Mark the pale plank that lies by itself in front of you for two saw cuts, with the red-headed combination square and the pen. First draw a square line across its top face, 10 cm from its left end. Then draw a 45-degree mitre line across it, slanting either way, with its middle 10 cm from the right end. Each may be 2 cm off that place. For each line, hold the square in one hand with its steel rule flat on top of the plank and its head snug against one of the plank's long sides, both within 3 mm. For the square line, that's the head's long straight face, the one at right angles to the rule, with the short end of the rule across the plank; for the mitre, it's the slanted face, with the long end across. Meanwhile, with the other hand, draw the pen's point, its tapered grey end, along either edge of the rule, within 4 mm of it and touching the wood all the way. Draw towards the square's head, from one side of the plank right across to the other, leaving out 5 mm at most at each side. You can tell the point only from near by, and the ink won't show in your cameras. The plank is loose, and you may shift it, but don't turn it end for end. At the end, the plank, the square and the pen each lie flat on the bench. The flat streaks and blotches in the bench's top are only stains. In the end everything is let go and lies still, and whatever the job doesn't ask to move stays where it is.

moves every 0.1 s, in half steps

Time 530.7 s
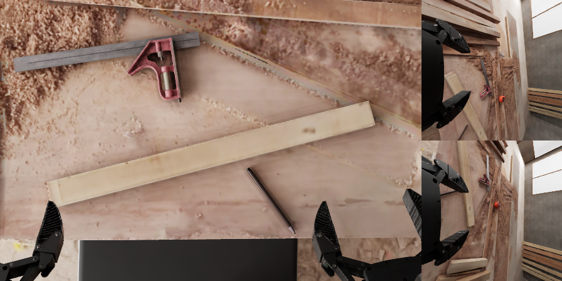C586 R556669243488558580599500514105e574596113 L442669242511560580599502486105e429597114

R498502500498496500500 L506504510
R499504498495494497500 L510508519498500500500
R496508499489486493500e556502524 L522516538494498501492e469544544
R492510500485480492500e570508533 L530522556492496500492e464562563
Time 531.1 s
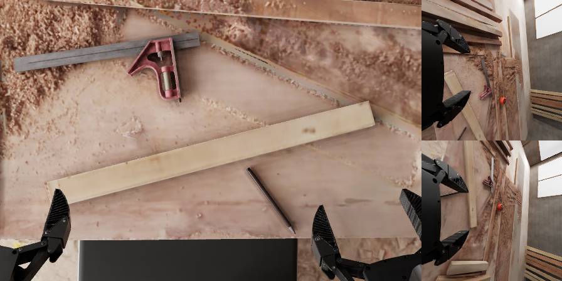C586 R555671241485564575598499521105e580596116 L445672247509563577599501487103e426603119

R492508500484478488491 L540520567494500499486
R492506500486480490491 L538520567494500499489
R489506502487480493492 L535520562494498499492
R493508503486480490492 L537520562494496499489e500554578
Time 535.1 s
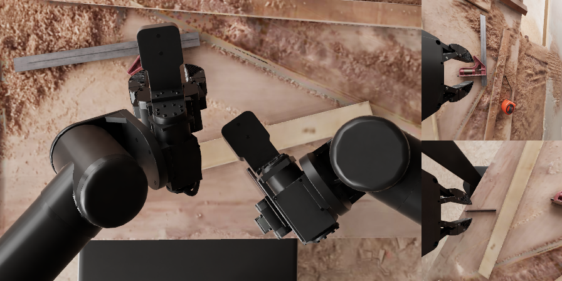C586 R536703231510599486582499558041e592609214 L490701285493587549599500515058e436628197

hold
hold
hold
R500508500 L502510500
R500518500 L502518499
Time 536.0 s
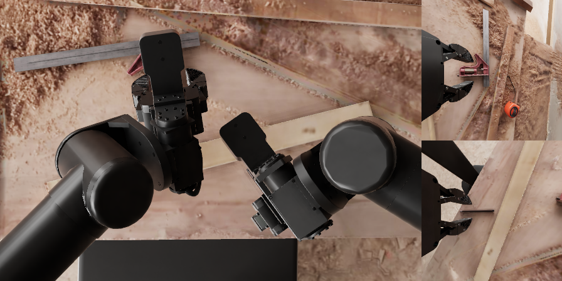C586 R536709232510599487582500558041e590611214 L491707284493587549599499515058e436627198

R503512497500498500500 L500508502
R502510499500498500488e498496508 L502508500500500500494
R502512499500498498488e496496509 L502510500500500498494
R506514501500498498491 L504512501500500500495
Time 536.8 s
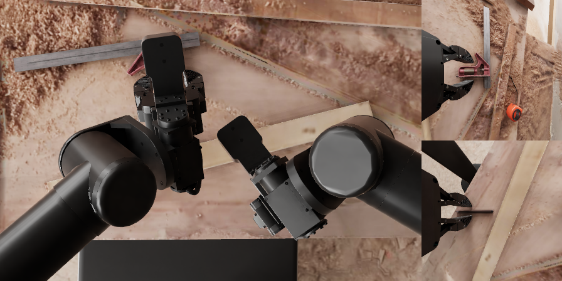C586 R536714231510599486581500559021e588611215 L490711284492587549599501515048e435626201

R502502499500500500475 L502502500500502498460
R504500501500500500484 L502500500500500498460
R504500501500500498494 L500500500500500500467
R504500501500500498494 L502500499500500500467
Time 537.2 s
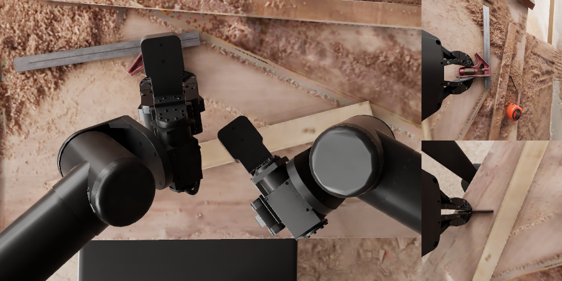C586 R536714231510599486581500559007e588611215 L490711284493587549599500515034e435626201

R502500500500500500494 L502500499500500500467
hold
hold
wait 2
R500494500 L500494500
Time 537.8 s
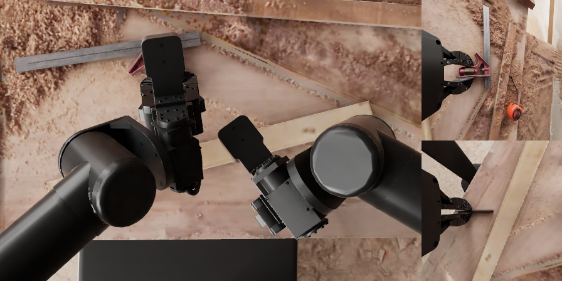C586 R536714231510599486581500559007e588611215 L491711284493587549599500515034e434626201

R498486500 L500486500
R487466501503502503494 L494472499500506500490
R480450506507504506494 L486460497502510500490
R467442509510506509494 L477458492502518500490
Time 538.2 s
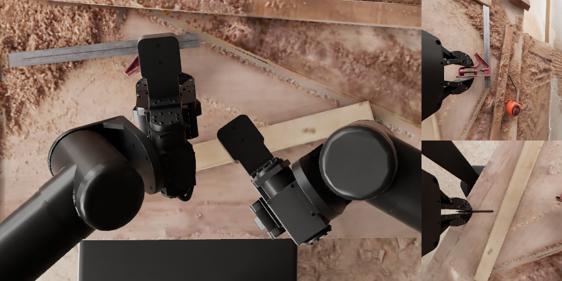C586 R534706232508599489582499557007e591610213 L489705282495587549600500509034e429625201

R460440511514508511494 L477460486500522498490e432482502
R463450508512506511494 L478468489502520500490
R457458508514508511494 L476476488502524500490
R444460511517510514494 L472480479500532498490
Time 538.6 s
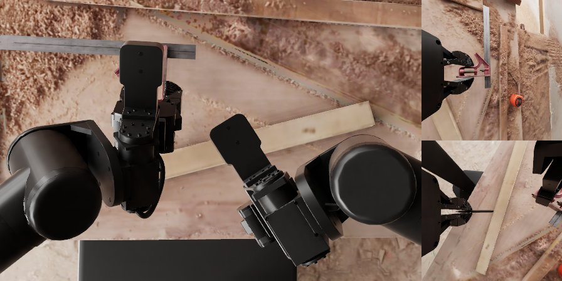C586 R525696234500600500585500553007e595609211 L484700278504587549600500492034e417622201

R453470507514508511494 L470486487502524500490
R450480511515510514494 L473490485502524500490
R437484516521514517494 L472494479502532500490
R447486506515510514494 L466496486501524502490
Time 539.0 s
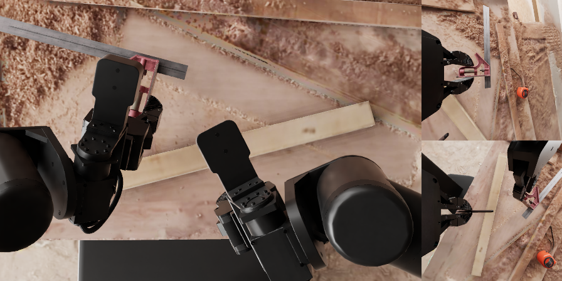C586 R515692238491599513589502546007e595612206 L478700274513587548596500473034e405616200

R444488503515508514494e495512486 L470494487502524500490
R433488513521512517494e490516483 L470494480502532500490
R444490503513508513494 L469496484501524502490
R444492501513508513494 L473496485502524500490
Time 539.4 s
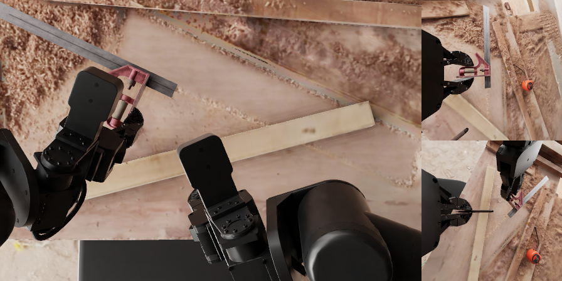C586 R505690240484596524591505541007e594614204 L473699270521587545591500458034e397611200

R435488515521512517494 L470496479502532500490
R443492499513510515494 L467498484501524502490
R445494499513510515494 L471496485502524500490
R434492511521512517494 L470496480500532500490
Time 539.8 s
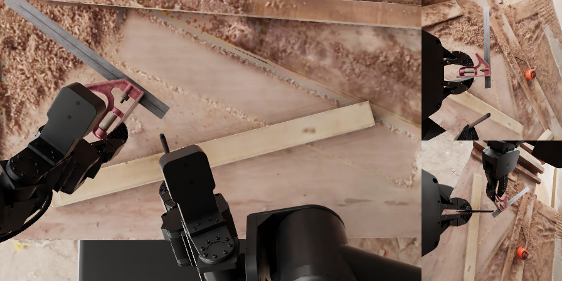C586 R495688244477589539594509534007e590618199 L468699266530586540580500440034e390604199

R444494501513508513494 L470498487500522502490
R445502499513508513494 L470496487502524500490e476476488
R437504514521514517494e455530456 L469496476502534499490e471468485
R451508497511508513494e464524463 L469498482501522502490
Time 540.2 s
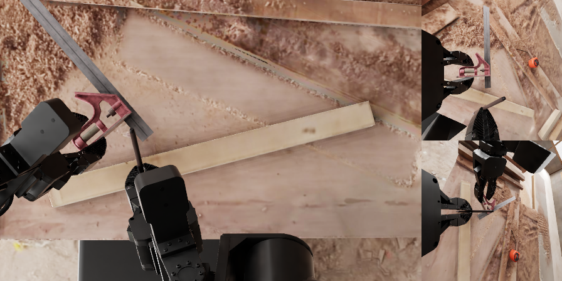C586 R482687247471579554595515528007e583624193 L461700261538587533565500424034e384598197

R460512495508506510494 L471498483500522502490
R456510512514510511494 L469496476500534498490
R461514499508508510494 L454502477502536500490
R479512495503504505494 L462504479501530502490
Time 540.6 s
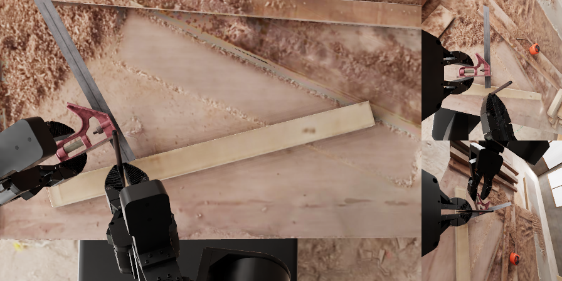C586 R474689248469573561595520524007e576627188 L454700255544587523545501411034e379591195

R487508501503502503494 L471504483502522500490
R490502500 L485500494500512500490
R497502497 L485502494500510500490
L487500495502512500490
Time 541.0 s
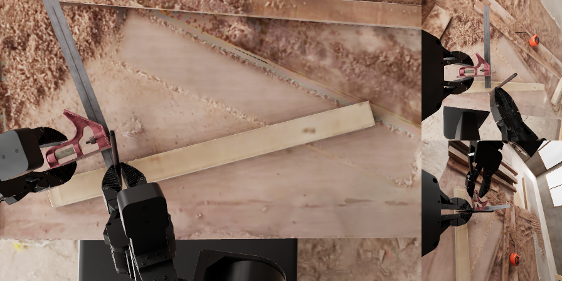C586 R473690248469572562595520524007e575627187 L451701253547587518535501406034e378589194

L483504492500512502490
L487502495500510500490
L488500499502508499490
L486504497502510500490
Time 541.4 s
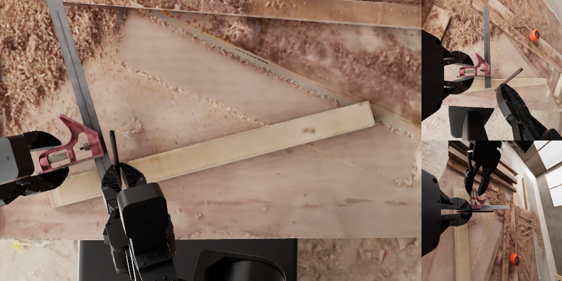C586 R473690248469572562595521524007e575627187 L449702251548587515528501404034e377588194

L487504493500510500490
L493502496
L495498503
L499498504
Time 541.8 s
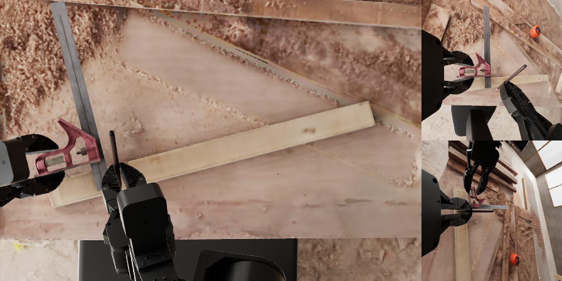C586 R473690248469572562595521524007e575627187 L447702250548587513525501403034e377588194

L499496504
L499496504
L499496504
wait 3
R498502500 L500502500
L500506500
R497506497 L500514498
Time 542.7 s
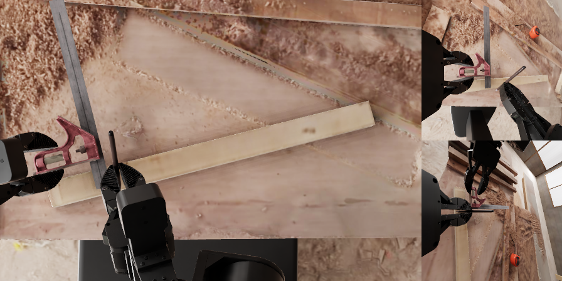C586 R473690248469572562595521524007e575627187 L447703251548586514525501403034e377588194

R497508497 L501520494
R497510497 L502518490
R497508497 L500514490
R495510497 L503510488
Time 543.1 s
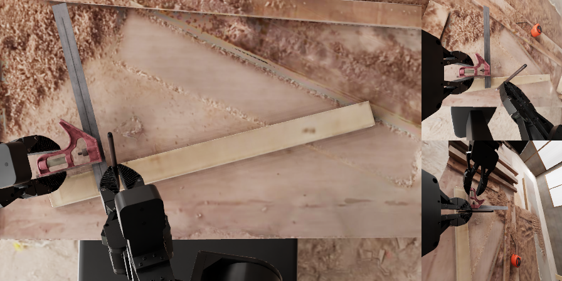C586 R472692247469572562595521524007e574628186 L447705250548586514525501403034e378589194

R493514496 L503508488
R497510497 L502504490
R496510499 L504502493
R494510499 L502502492
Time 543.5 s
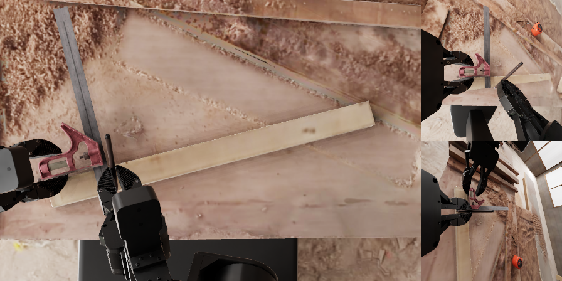C586 R471694247468572562595521524007e572628186 L448706248548586514525501403034e378590193

R496510499 L502504492
R496508499 L501504494
R496508499 L501504496
R496506499 L501502496
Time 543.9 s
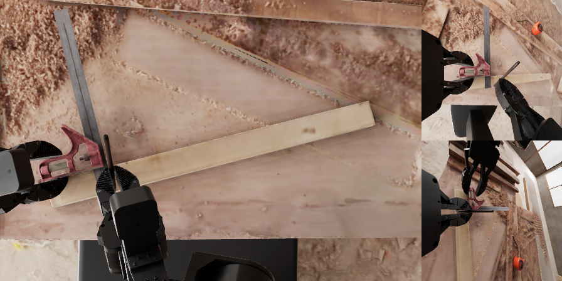C586 R470696247469572562595521524007e571628186 L448706248548586514525501403034e378590193

L501502496
L501502496
L499502498
L500502498
hold
R502504500
R503508503
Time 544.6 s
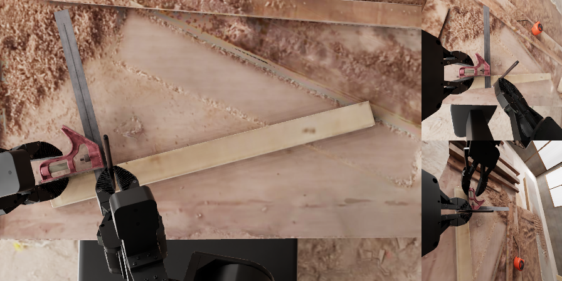C586 R470696247468572562595521524007e571628186 L448706247548586514525501403034e378590193

R501508502
R501508504
R497506505
R498504510
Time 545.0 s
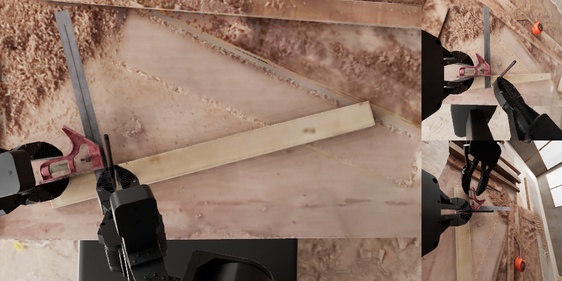C586 R470698247468572562595521524007e570629186 L448706247548586514525501403034e378590193

R497502514
R496502518
R494500523
R493500529
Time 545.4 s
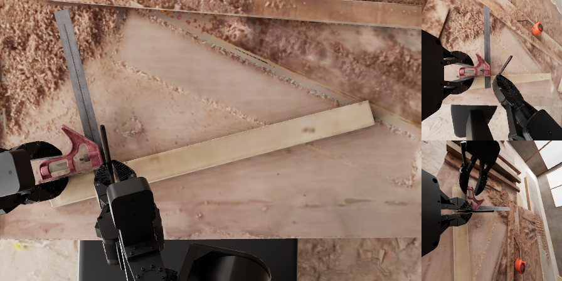C586 R469698250468572562595521524007e569629187 L448706248548587514525501403034e378590193

R494500534
R495502528
R494502523
R495502521
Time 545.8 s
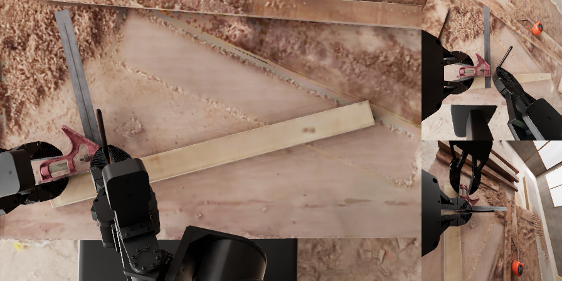C586 R467699255468572562595521524007e567628190 L448706247548587514525501403034e378590193

R496502516
R497502514
R497502514
R496502516
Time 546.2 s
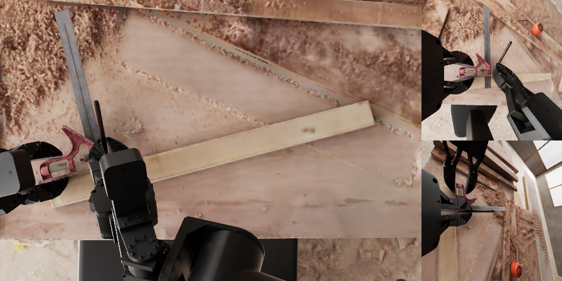C586 R467699258469572562595521524007e565628192 L448706247548587514525501403034e378590193

R497502512e495496519
R498502508e498496518
R499502506
R499502504
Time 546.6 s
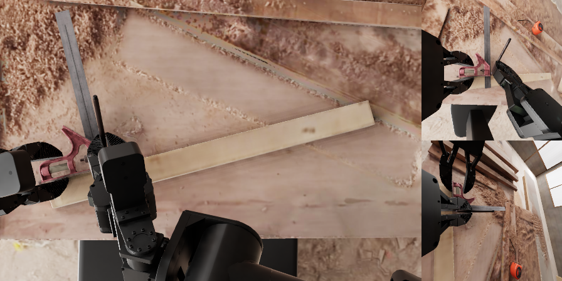C586 R466699259469572562595521524007e565628194 L448706247548587513525501403034e378590193

hold
hold
hold
R500496502
R501494502 L500498502
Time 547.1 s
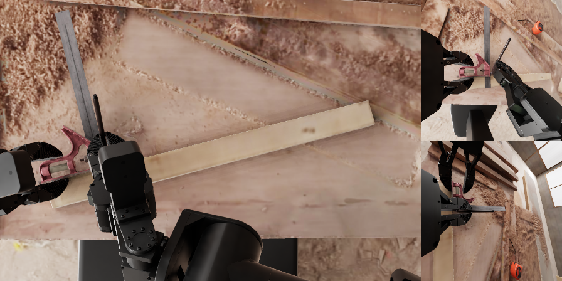C586 R466699260469572562595521524007e565628194 L448706247548587513525501403034e378590193

R505486503 L499494506
R509480504 L498492508
R523472508 L495482513
R535468508 L492474515
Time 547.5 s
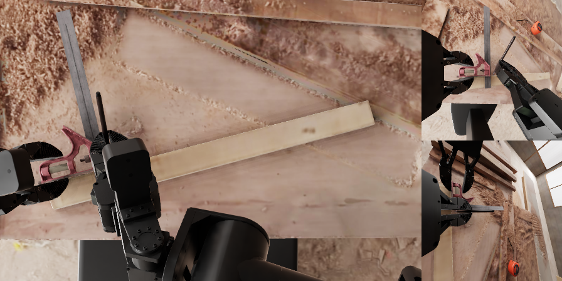C586 R469695260468572562595521524007e569627195 L448704248549586513525500403034e378589193

R553472509495498497494 L507472514502496500490
R566476509490498498494 L522474509502494500490
R552482514 L521480507
R553492513494498499494 L530488505502492500490
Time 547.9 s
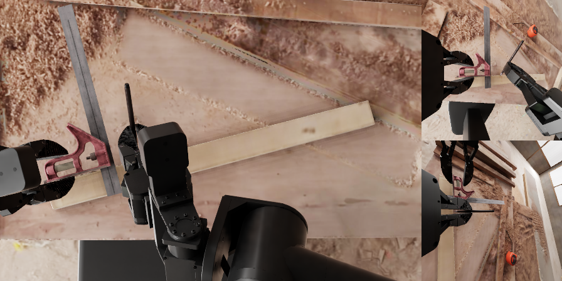C586 R479691262469575559595521524007e578624196 L452700248549586514527500404034e377588193

R563500505490496500494 L543492502502486500490
R576498516490498498494 L559490495500486498490
R573500513490496498494 L562494492500484500490
R572500515490496500494 L567498493502484500490
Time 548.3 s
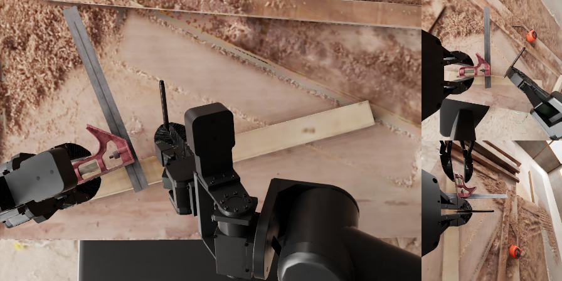C586 R493692263467580550594524525007e590619198 L463699247546587520539501408034e380593195

R577502514488496499494 L575498489502484499490
R547500511494498499494e528486494 L543498494500490500490
R547500511497498497494e524486493 L543498494500490500490e524536493
R557504501490498500494 L554498498501484502490e535548492
